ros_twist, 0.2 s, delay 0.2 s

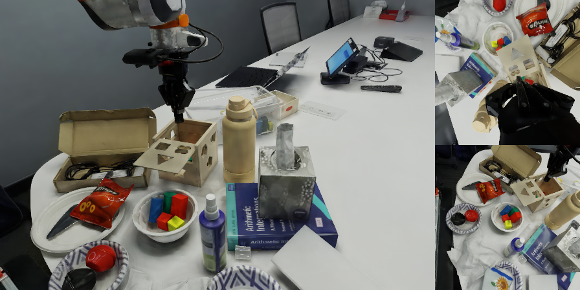R 532 171 215, -14 -14 -98, 13 98 -16, 0. Camera 69 -349 558, 65 55 -53, 63 -78 -4

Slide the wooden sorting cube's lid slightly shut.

twist: {linear: {x: -0.140, y: -0.042, z: 0.011}, angular: {x: 0.12, y: -0.06, z: 0.37}}
gripper: {position: 0.000}
